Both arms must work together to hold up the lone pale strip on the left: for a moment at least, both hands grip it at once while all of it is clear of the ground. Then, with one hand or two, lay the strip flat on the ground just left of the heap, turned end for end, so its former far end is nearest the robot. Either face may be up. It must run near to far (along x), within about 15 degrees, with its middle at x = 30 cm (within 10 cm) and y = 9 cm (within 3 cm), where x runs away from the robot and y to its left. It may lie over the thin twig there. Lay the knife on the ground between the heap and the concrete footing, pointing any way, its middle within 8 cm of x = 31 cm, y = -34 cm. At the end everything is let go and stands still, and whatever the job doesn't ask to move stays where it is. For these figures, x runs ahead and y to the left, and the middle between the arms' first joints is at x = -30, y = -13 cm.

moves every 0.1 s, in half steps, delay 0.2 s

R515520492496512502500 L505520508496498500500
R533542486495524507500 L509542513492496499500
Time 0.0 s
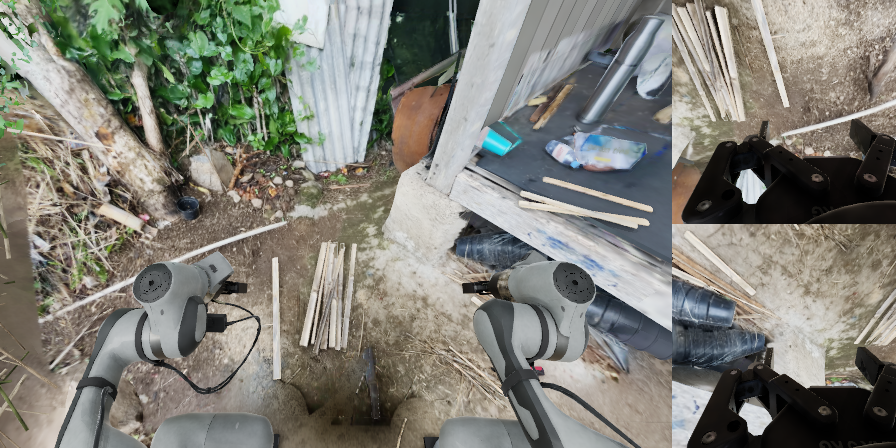C547 R601686362502588548400501501087e584643212 L420688365502588548400499505087e428644214

R556570478491538509494 L515570527486496500493
R566582475489546511494 L520582534484494500493
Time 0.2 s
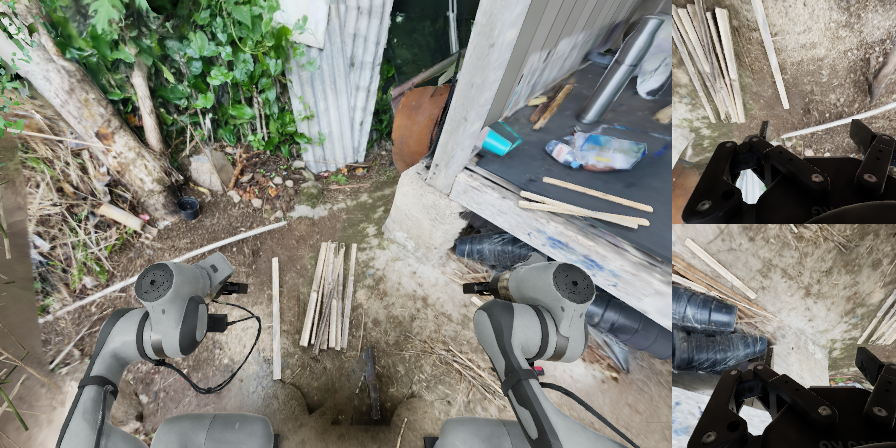C547 R603689360503589546400499507087e583643212 L421691365502589546400500504087e428643215

R573594472487550511491 L522592538482494498490
R578596474489554511500 L524594538482494498500
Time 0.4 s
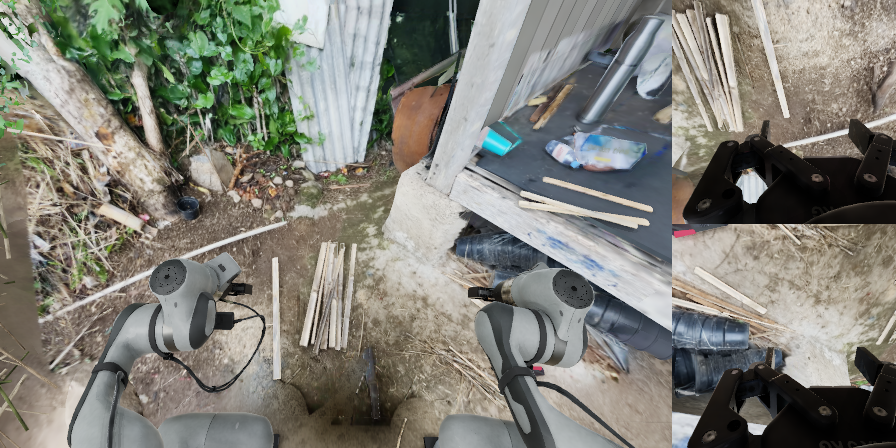C547 R609696358505591542403495522084e578642213 L422699367501591541400500502082e428638221

R577598472487554511492 L522596536482492498492
R577596472487554511500 L522594538482492500495
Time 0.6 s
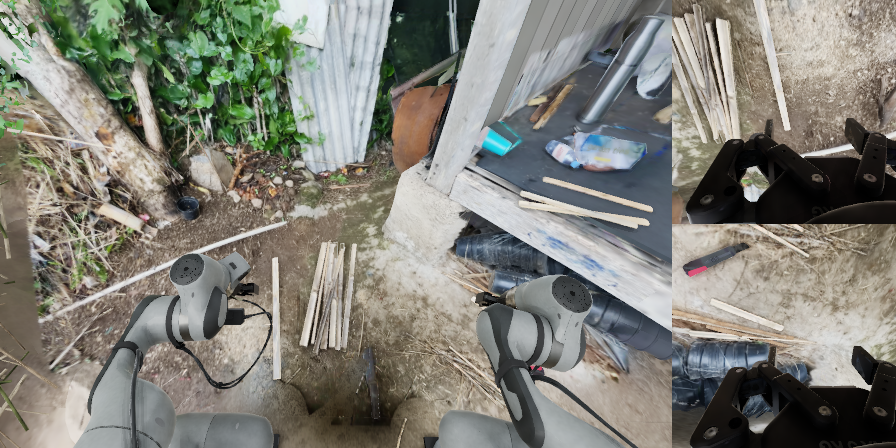C547 R617706354508593536409492541079e573639217 L424709371501594534400501500077e428630230

R577594472487554513493 L524594540482494500491
R577596472487554513500 L522594540482494498495
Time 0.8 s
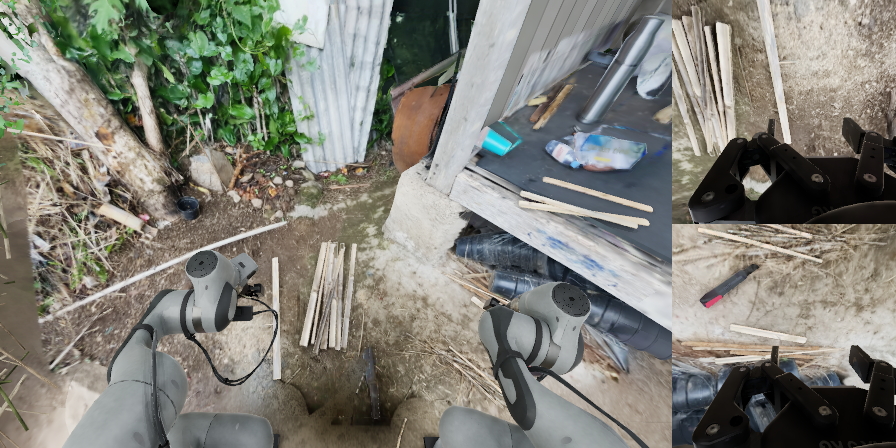C547 R627719350511596528424490564073e569633227 L427722375500597526400501496070e429623245

R575598472487554513492 L522594538482492498492
R578596474487552513495 L522594538480492498495
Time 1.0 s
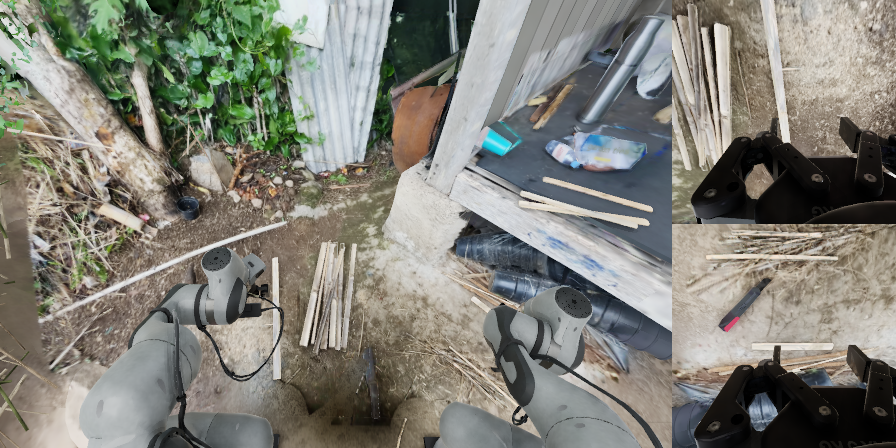C547 R633727347511597522435490575071e569628235 L429730378500598521400501495067e429619255

R578596474487552513492 L524594540480494498490
R578596474485554514500 L524594540482494498495
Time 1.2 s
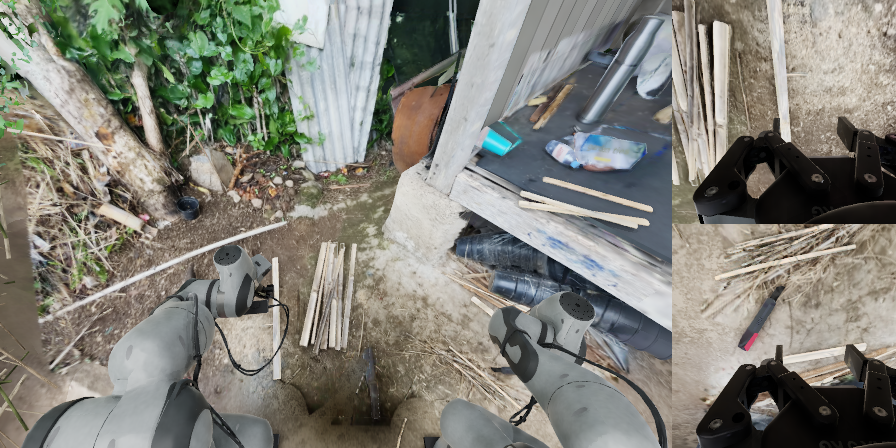C547 R642740343509599514457491590064e575621250 L431743382500599512400501491060e430617273

R570588476487550511494 L520588536484494500492
R566578479489544511500 L520580532484494500500
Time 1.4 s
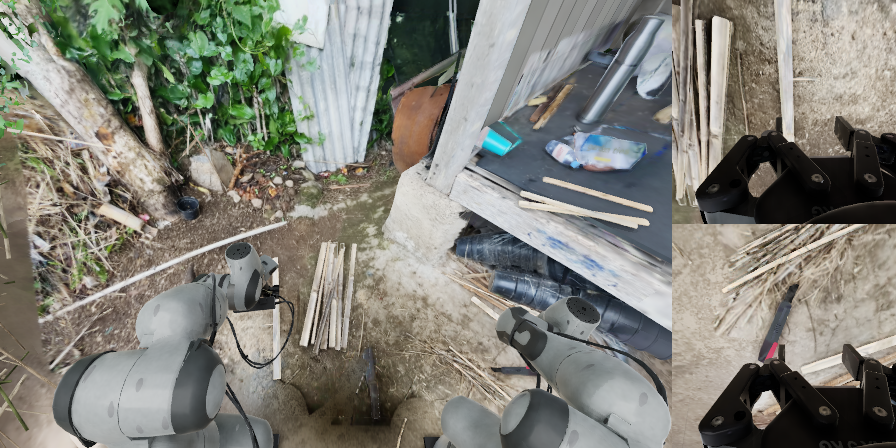C547 R650751339505600507477494597060e583617264 L434753386501600504401501488055e431618287

R549556485493532509500 L515556527488494499494
R537542490495524507500 L512542519490496499500
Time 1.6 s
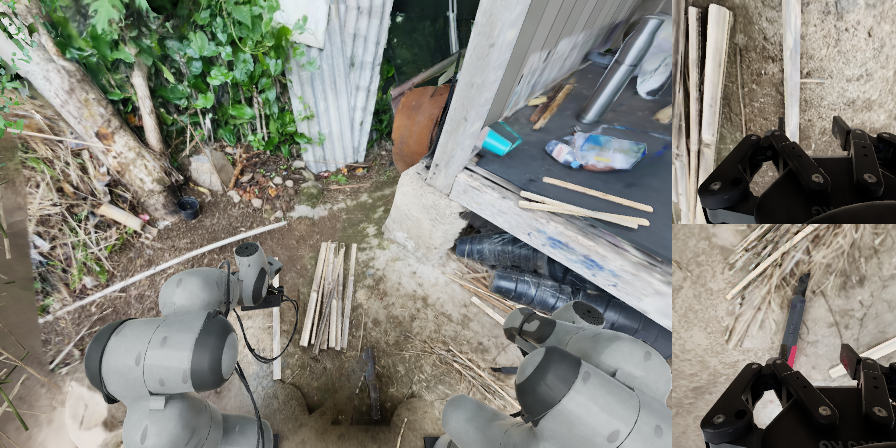C547 R657759337502600502494498600058e592617275 L436762389500600498401500486051e432620299

R516518498498512502500 L507516507
R504506500 L504504502
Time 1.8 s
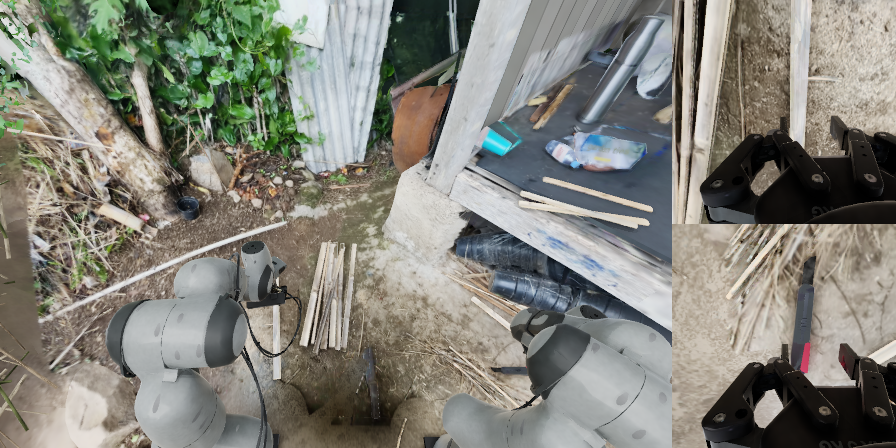C547 R660763335500600500501500600058e597618279 L436766391501600496401500485050e433622305

hold
hold
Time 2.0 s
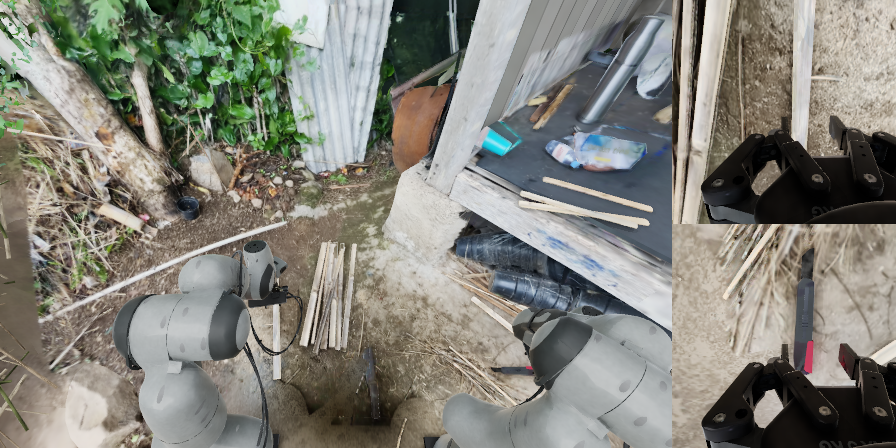C547 R662765335499600500504500600058e599618282 L437767391501600494401500485049e433623307

hold
hold
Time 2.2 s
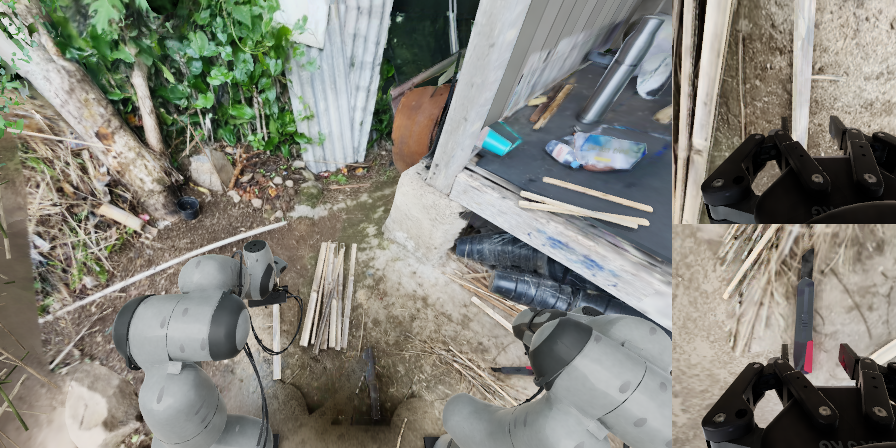C547 R661765335499600500504500600058e599618282 L437767391501600494401500485049e433623307

R498522500 L502524498
R498544498 L502546498
R496564498500498500500 L504566500
R498564502 L504566500
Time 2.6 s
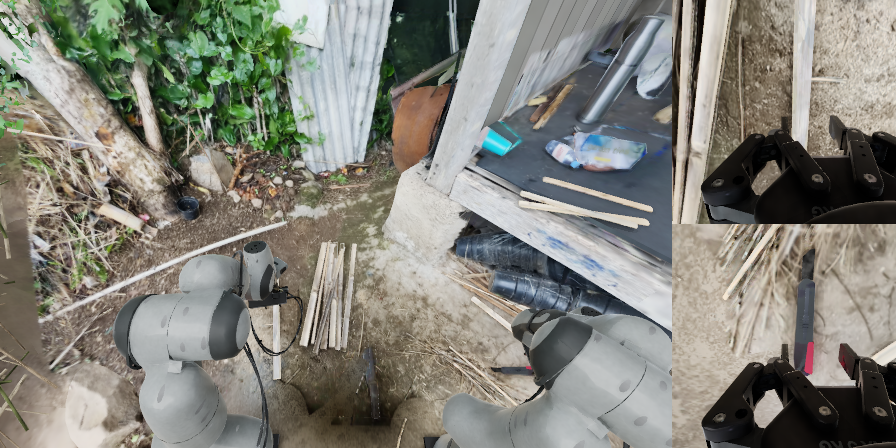C547 R661768335499600500504500600058e601619284 L437771390501600494401500484049e434625310

R498546502 L502546500
R500532502 L502532502
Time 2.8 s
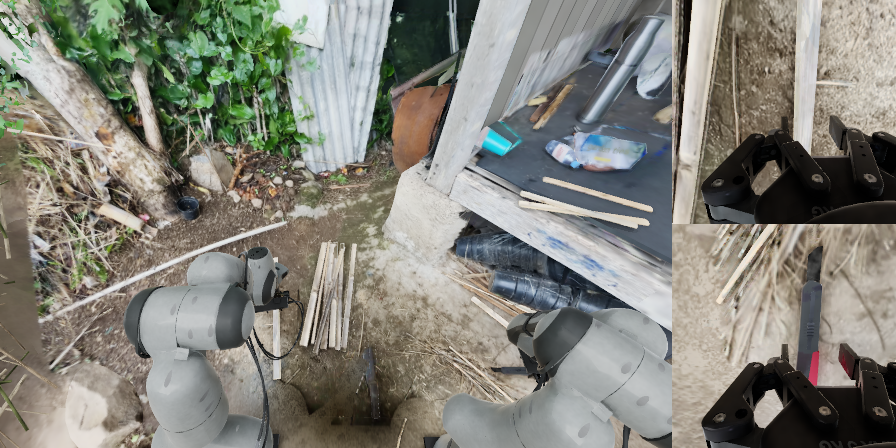C547 R660774334499600500503500600058e604620288 L437776390501600494401500484049e434626314

R502516502 L502516504
R500512502 L502512504
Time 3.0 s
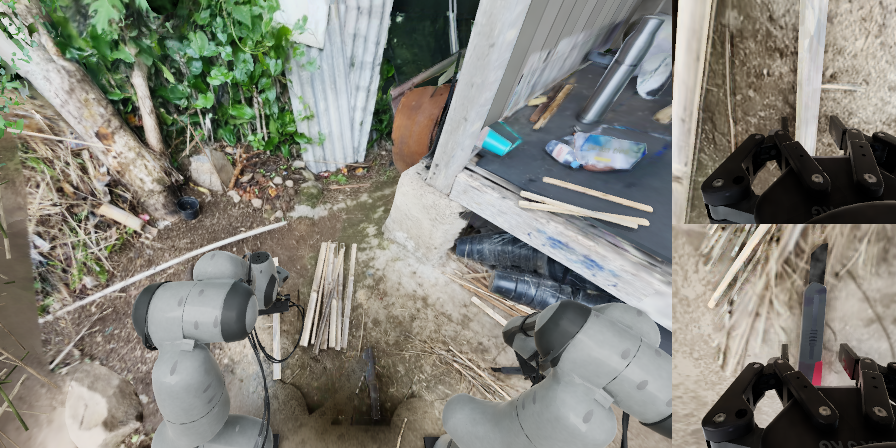C547 R660779334499600500503500600058e608622292 L437781390501600494401500484049e434628317

R500506502500498500460 L500506502502500500460
R502502502500498500460 L500502502502500500460
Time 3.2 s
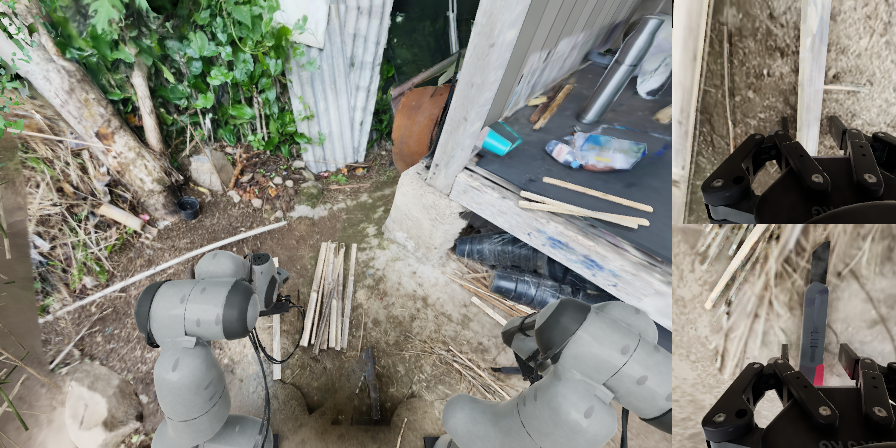C547 R660779335499600500503500600058e608622293 L438782390501600494401500484049e434629318

R502500500500500500460 L500500500500502500460
R502500500500500500460 L500500500500502500464
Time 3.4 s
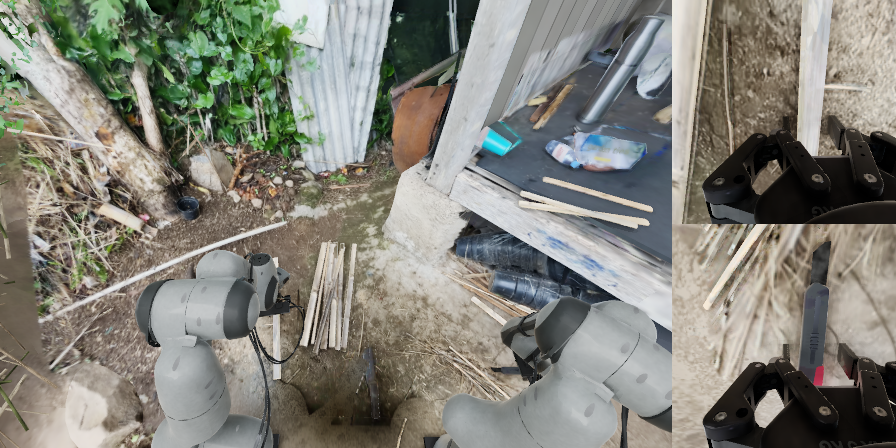C547 R660780335499600500502500600046e609623294 L438783390501600495401500484036e435629318

R500500500500500500464 L500500500500500500474
R500500500500500500473 L500500502500500500475
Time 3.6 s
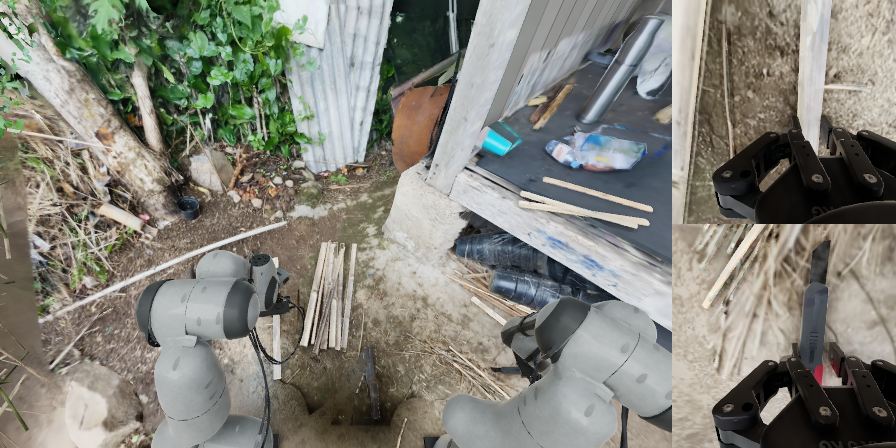C547 R660780335500600500502500600032e609623294 L438783390501600494401500485025e435629318

R500500500500500500475 L500500502500500500475
R500500500500500500475
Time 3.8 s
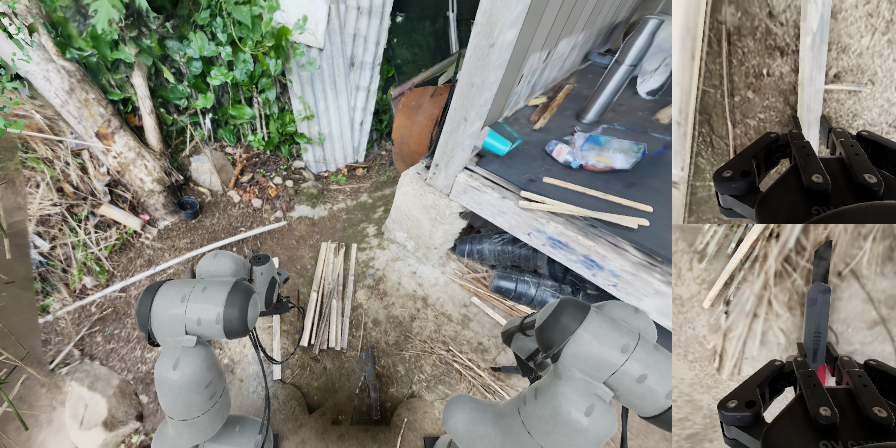C547 R660780335499600500502500600026e609623294 L438783390501600494401500485025e435629318

R500500500500500500475
hold
R500482500 L500482500502504500490
R500462500 L500462500504506500490
R476444521500490500490 L502440502504518500490
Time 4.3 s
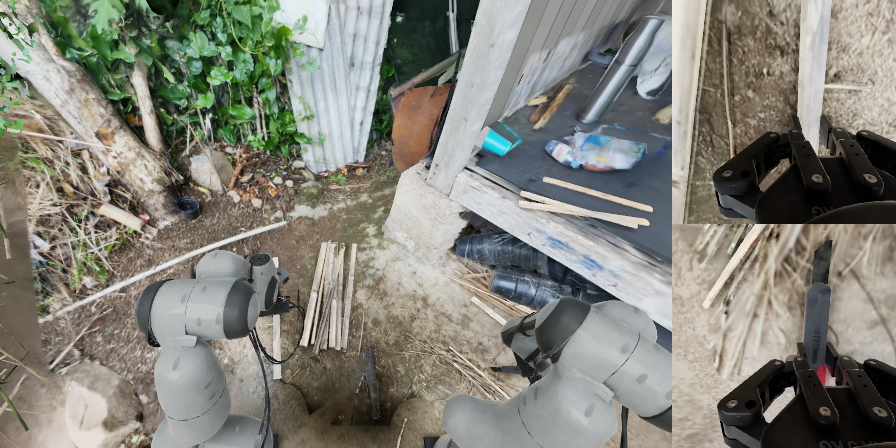C547 R660780335500600500502500600026e608622293 L438782390501600495401500485025e434629318

R454442539500480500490 L502432502504530500490
R423468571500470500490 L505448510504540500490
